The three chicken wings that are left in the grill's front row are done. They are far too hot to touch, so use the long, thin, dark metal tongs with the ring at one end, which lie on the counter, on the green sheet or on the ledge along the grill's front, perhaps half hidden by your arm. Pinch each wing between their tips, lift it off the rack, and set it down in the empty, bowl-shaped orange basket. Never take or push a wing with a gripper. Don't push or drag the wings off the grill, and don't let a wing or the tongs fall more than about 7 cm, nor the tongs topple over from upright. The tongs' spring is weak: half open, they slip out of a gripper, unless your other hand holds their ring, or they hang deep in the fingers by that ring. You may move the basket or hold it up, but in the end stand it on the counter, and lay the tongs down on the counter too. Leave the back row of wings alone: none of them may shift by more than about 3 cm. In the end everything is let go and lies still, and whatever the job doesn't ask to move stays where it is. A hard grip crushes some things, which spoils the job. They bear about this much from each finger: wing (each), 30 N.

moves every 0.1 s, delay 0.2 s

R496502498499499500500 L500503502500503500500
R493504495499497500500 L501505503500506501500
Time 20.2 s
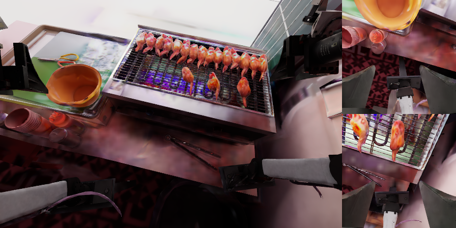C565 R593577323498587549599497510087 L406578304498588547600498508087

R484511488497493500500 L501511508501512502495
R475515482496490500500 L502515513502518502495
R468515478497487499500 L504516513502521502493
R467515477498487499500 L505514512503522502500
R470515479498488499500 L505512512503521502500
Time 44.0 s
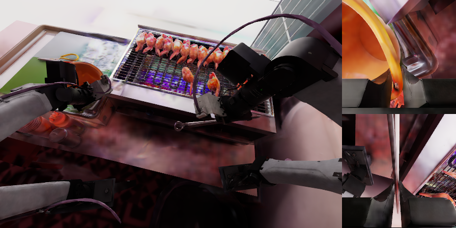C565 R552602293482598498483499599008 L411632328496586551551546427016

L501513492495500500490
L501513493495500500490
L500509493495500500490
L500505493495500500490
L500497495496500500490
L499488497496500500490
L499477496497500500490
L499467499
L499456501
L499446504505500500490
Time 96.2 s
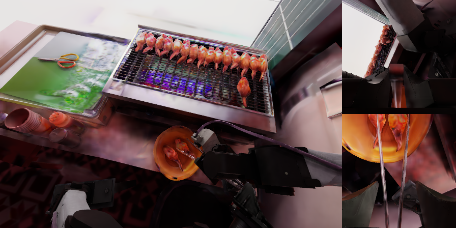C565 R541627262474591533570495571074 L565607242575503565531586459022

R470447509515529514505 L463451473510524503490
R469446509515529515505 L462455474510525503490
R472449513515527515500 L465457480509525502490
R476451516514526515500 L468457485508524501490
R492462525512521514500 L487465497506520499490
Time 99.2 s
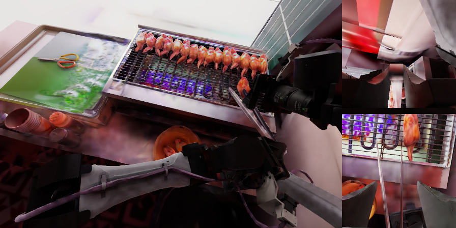C565 R578595312507570571600499490078 L580586267600506495493594465022

R513496517501497498500 L513476515502504495490
R510495515502497498500 L511476514502503495490
R507493512503497498500 L508477510502503496490
R506490511504497499500 L507477509502502496490
R506490510504497499500 L506476509503501495490
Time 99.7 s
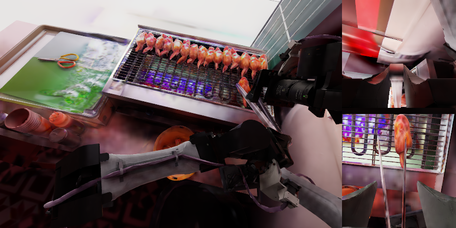C565 R585598318509572568599498488078 L585586272599506489491594466022

R506490511503498499500 L506476509503501495490
R505489511504498498500 L505478510503501495490
R505488512504498498500 L505478511502501495490
R505486511505498499500 L505478510502500496490
R504486509505498499500 L503478508502500496490
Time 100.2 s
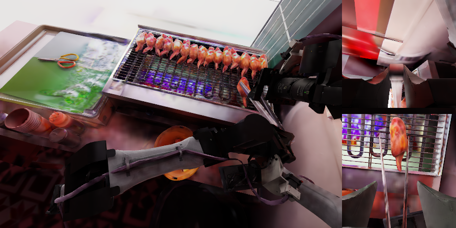C565 R587599320510573567599498488078 L588585274599505486490594466022

R501484508506498499500 L502477506502500495490
R500484508506498499500 L501476505502500495490
R500484508506498499500 L501477506502499495490
R500484507505498499500 L500476506502499495490
R500487505504499499500 L500477506502499495490
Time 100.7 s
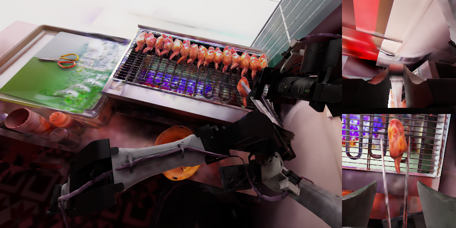C565 R588599321510573568599498488078 L589586275599506485489594466022

R501492504503500499500 L500480505502499496490
R501497502 L500487503502499497490
L500493501
L499498500
hold
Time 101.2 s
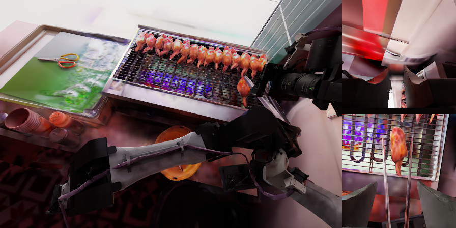C565 R588595323509570571599498489078 L589581276599502486493594468022

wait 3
R500503495499499500500 L500501497499499500490
R499507489 L501503494
R499515477496498500494 L502509487496498500490
R498525465493497501494 L504516481494497501490
R498527470491497500500 L503521481494498503490
R497530474490496501494 L503528483492498505490
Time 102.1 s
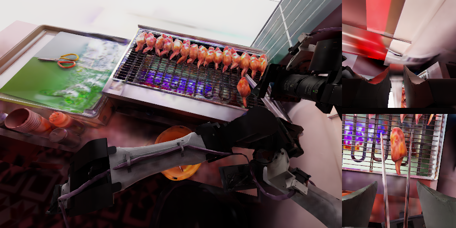C565 R589595320509569572599498489075 L589579276599499488497595469022

R497534476490496501495 L503529488492497504490
R498538485489496501500 L503531503492497504490
R500535499490497501500 L504536512492498505490
R501534512491498501500 L504538523492498505490
R501536519491498501500 L504538531492499505490
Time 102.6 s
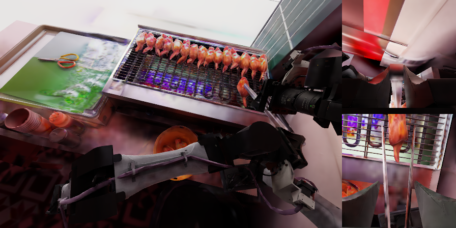C565 R589602313507574567600497493068 L591582271599498489497593463022

R500538516491498501500 L503536531493499504490
R500538511492499501500 L503530525494500502490
R500533503493499501500 L503521512496501501490
R500529497494499501500 L503517506497501500490
R500523493495499501500 L502513502497501501490
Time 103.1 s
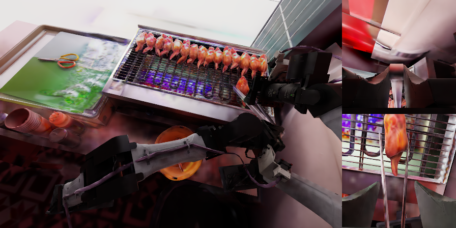C565 R589611323506577563600497494068 L591594282600502492495591458022

R499518492495499501500 L502513501497501501490
R499515492495499501500 L501512500497504501490
R499515493496500501500 L501512499497506500490
R499515493496500501460 L501512499497506500490
R499515492495500501460 L501512498497504501490
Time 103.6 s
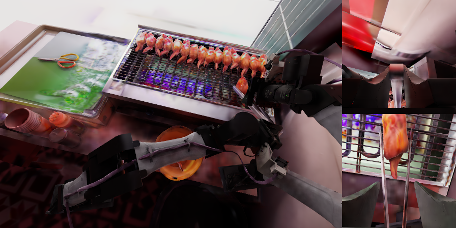C565 R589614323506578563600497494068 L591595283600500491497591458022

R499511493496500501460 L502512497497503502490
R500509494497500500468 L502512498496502502490
R501509494497500500469 L501512499496501502490
R501509495497500500470 L501511499496501502490
R500508495496500500470 L501510499496501502490
